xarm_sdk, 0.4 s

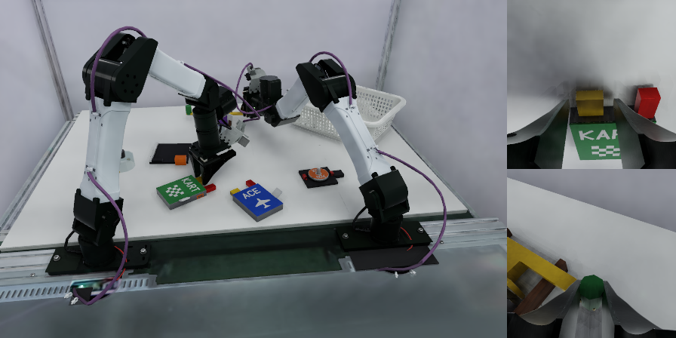R 624 -54 54, 91 38 -14, 38 -92 0, 22. L 268 94 18, 4 -9 -100, -88 -48 1, 45. Camera -575 52 607, 82 -9 -56, -11 -99 0
right.set_servo_cartesian([623.7, -53.6, 54.2, -179.6, -82.1, 22.1])
right.set_gripper_position(200)
left.set_servo_cartesian([267.7, 94.4, 17.6, 179.5, -5.6, -61.0])
left.set_gripper_position(421)

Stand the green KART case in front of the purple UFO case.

right.set_gripper_position(0)
left.set_servo_cartesian([268.0, 95.8, 13.4, 180.1, -5.9, -61.1])
left.set_gripper_position(428)
